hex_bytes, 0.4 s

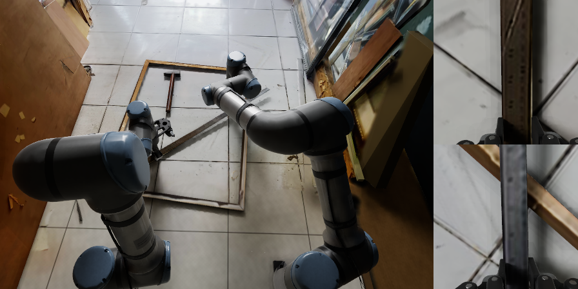R 98 996 853, 2 100 1, 60 -1 -80, 26. L -247 1003 596, 2 100 1, 60 0 -80, 32. Camera 1023, 2 84 55, 100 -2 0

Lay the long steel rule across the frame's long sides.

81580B635800800800FFD8127FB62B800800800FFF
